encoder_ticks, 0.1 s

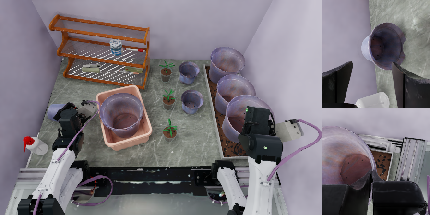R joints -6 40 69 -82 48 58, 100 -423 277, 32 -78 -53, -95 -24 -21, 2. L joints 1 41 18 -2 -21 52, 259 399 134, 84 38 -38, -10 -59 -80, 69. Camera -179 -3 950, 51 -4 -86, -1 -100 4
1981,2498,2835,1111,2599,2712,2,2060,2510,2251,2030,1806,2637,69

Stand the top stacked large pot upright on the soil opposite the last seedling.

1891,2496,2758,1168,2574,2681,0,2060,2510,2251,2030,1806,2637,70
